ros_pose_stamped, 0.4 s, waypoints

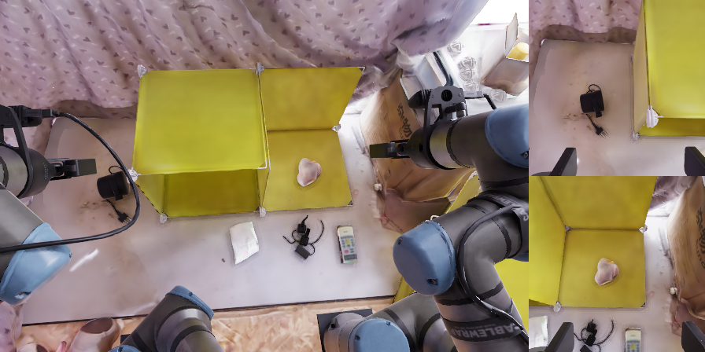R 379 -321 544, 46 1 -89, 2 -100 -1, 87. L 373 329 563, 49 1 -87, 2 -100 0, 88. Camera 79 12 1113, 41 -9 -91, -10 -99 5
right_pose: {position: {x: 0.3787, y: -0.3214, z: 0.5436}, orientation: {x: -0.972, y: -0.008, z: -0.235, w: 0.005}}
right_gripper: {position: 0.0873}
left_pose: {position: {x: 0.3730, y: 0.3294, z: 0.5635}, orientation: {x: -0.967, y: -0.008, z: -0.254, w: 0.005}}
left_gripper: {position: 0.0876}

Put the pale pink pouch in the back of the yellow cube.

right_pose: {position: {x: 0.4296, y: -0.3043, z: 0.4843}, orientation: {x: -0.973, y: 0.033, z: -0.229, w: -0.022}}
